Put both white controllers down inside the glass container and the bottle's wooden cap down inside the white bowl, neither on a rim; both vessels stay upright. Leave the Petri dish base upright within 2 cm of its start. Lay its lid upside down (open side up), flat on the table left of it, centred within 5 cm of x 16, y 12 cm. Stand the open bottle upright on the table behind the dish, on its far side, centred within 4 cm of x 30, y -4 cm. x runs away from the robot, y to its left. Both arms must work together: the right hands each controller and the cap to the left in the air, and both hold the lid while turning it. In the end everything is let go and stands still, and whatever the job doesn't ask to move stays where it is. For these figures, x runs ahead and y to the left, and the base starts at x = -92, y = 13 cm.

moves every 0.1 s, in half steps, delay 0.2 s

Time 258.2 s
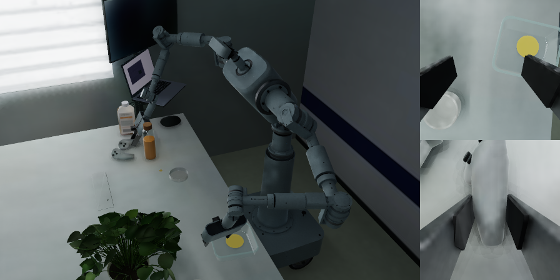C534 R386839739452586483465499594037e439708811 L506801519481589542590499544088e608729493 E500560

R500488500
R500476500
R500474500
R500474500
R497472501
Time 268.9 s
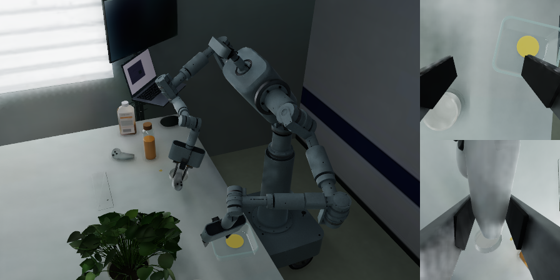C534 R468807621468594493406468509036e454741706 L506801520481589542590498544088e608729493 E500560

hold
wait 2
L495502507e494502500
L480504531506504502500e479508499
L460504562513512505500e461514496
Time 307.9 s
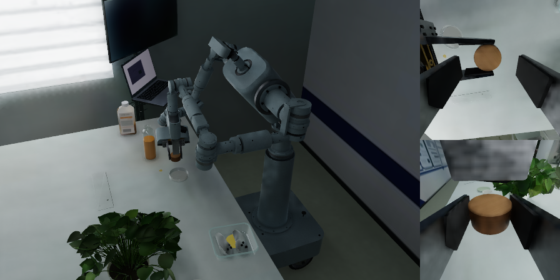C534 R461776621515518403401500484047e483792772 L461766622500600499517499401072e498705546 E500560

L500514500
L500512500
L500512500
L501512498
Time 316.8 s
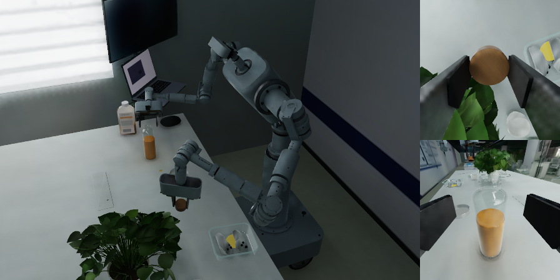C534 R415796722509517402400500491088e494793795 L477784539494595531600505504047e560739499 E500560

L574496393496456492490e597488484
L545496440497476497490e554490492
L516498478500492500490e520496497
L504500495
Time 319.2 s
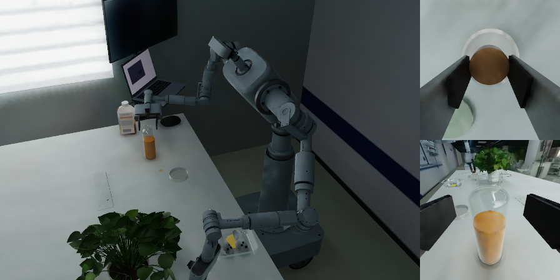C534 R415799716510517402400500490088e493794792 L489820480482598510548500588047e586751499 E500560

R502510477 L497514501
R503510474 L497516501
R503510475 L499516502
R501506485 L499510502
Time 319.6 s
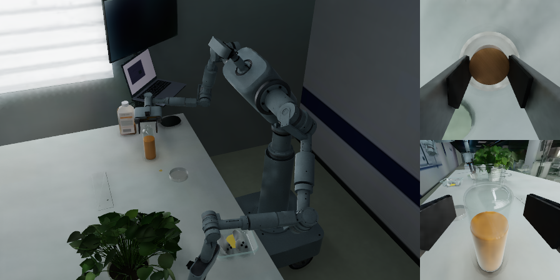C534 R415801711510517402400500490088e494794789 L488822480482598510548500588047e585752500 E500560

R502506484 L500510500
R502510477 L498514499
R503510475 L499514502
R502508477 L499514502
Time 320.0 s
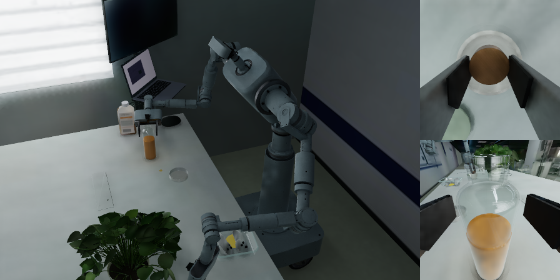C534 R416803707510517402400500490088e495795787 L488825480482598510548500588047e585753500 E500560

R502506484 L499512502
R501502492499500502460 L499504502500500500514
R501500498500500500460 L500500500500500500507
R500500500500500500460
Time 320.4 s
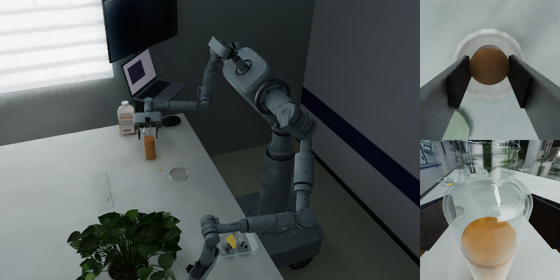C534 R416804704510517402400499490070e495796785 L488827481482598510548500588052e585754501 E500560

R499500502500500500460
R500500500500500500460
R500500500500500500460
hold
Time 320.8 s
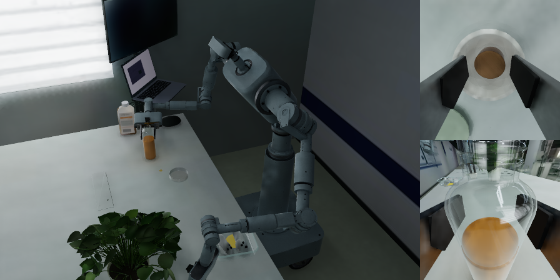C534 R416804704510517402400499490064e495796785 L488827481482598510548500588055e585754501 E500560

R500488500 L500488500
R500476500 L503476499
R500474500 L503472497
R500478500 L501478498
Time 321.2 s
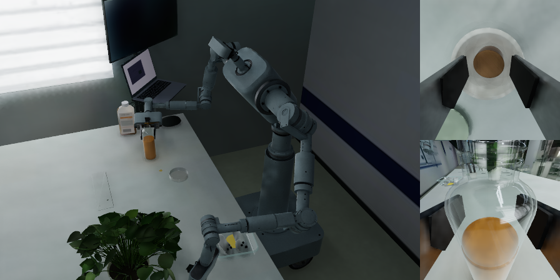C534 R416803703510518402400501490064e495796785 L488826481483598510549500587055e585754501 E500560

R500478500 L501480498500500500533
R499472502 L501478498500500500533
R499470502 L501476498500500500516
R500478500 L501482498
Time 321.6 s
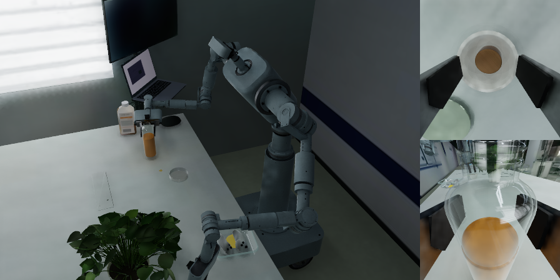C534 R416798703510518402400500490064e494796785 L489821481483598510549500587088e585752500 E500560

R500490500 L498492499
hold
hold
hold
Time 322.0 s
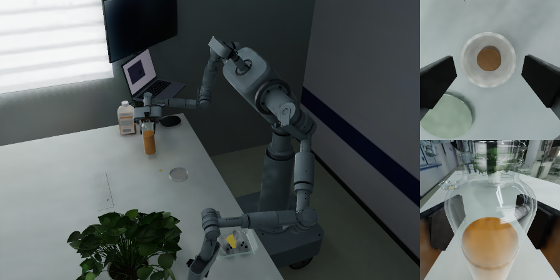C534 R416795703510518402400500490064e493796782 L489819481483598510549500587088e584751499 E500560

R491504467498502499490e495502479
R475516378498504495490e481508429
R471518281498502495490e466506377
R486498230e458494351
R507476240499494504490e460484361
R517472326500492506490e472482405
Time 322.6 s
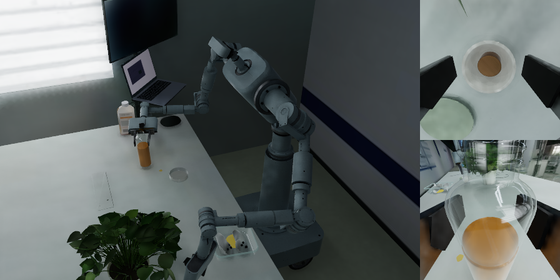C534 R410799665506517402400502495064e490796767 L486819482483598510550500587088e583751499 E500560

R510482431e488492462
R502494488
hold
hold
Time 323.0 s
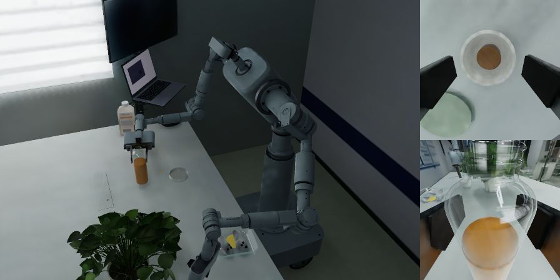C534 R414796640511517402401500489064e484794751 L490819480483598510549499587088e585751499 E500560

hold
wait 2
R500512500
R500524500
R499526502
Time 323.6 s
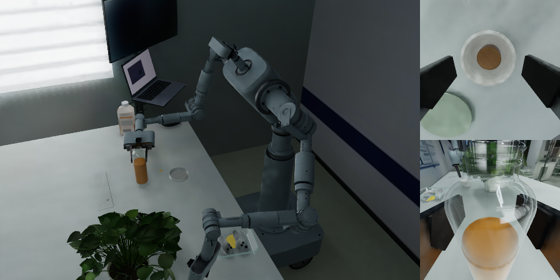C534 R413797641510518402401499490064e485794751 L489819480483598510549499587088e585751499 E500560

R499526502
R500522500
R500516500
R499512502
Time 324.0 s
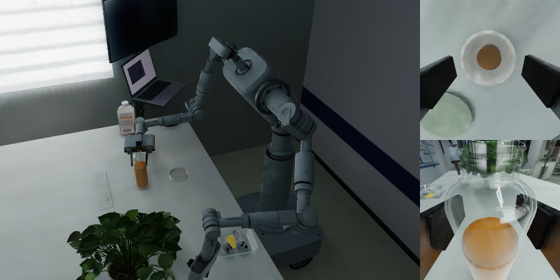C534 R413803641510518402401500489064e485794751 L489819480483598510549499587088e585751499 E500560

R499508502
R500508500
R500504500500502500525
R499502502500502500525
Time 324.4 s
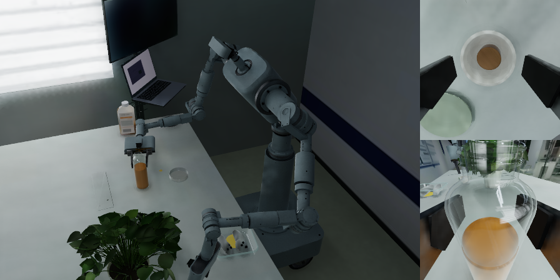C534 R413804641510517402401499489064e486794751 L489819480483598510549499587088e585751499 E500560

R499500502500500500517
hold
hold
hold
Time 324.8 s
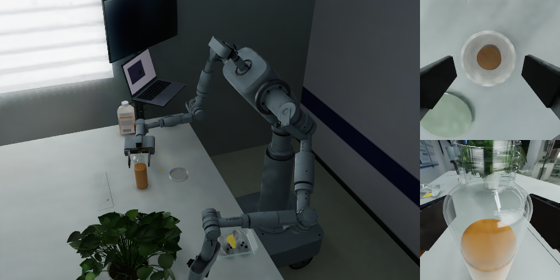C534 R413803641509517402400499490088e486794751 L489819480483598510549499587088e585751499 E500560

R500500513
R497496525
R496496528
R498496529
R499496527
R497498525
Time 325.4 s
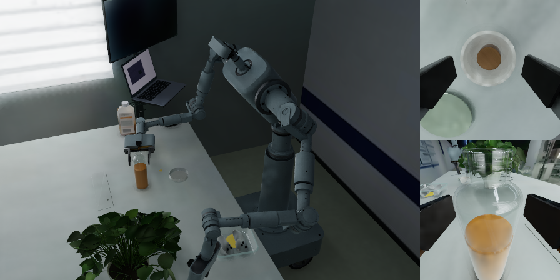C534 R412803646510517402400499490088e486795754 L489819480483598510549499587088e585751499 E500560

R496498522
R497498520
R498498518
R498498512
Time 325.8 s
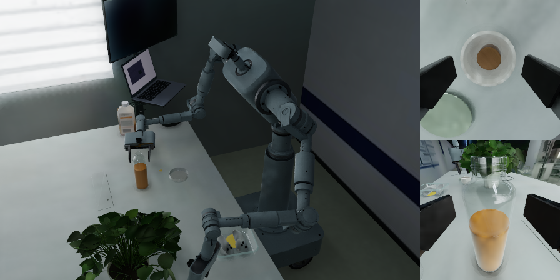C534 R412802650510517402400499490088e486795756 L489819480483598510549499587088e585751499 E500560

R498490512
R498482516
R498480518
R498480518
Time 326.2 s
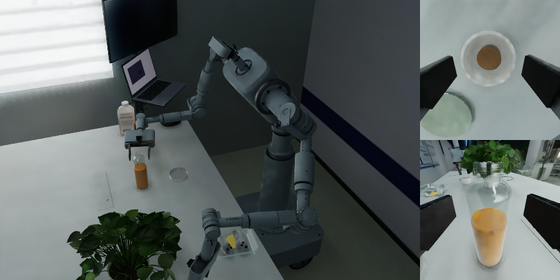C534 R412799654510517402400499490088e486795759 L489819480483598510549499587088e585751499 E500560

R497478520
R500488513
R500498504
hold
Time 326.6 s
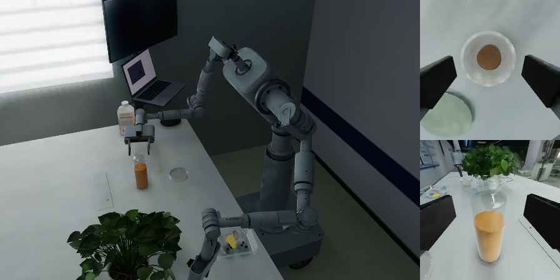C534 R411795657509516402400499490088e485795761 L489819480483598510549499587088e585751499 E500560

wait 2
L498502540508510501500e503506503
L502500639525532503500e503524514
L518488735541556504500e508542524
L538470772549568507500e510550531
